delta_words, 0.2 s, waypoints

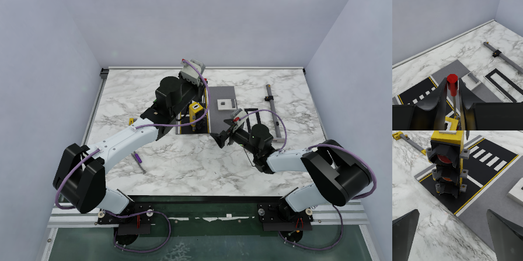R 98 728 427, -71 13 69, 69 -2 72, 85. L 29 545 510, 58 2 82, 82 0 -58, 13. Camera 840, 0 87 49, 100 0 0

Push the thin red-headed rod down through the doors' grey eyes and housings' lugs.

R right 0 open 1 L right 4 down 5 near 7 ccw 1 close 13
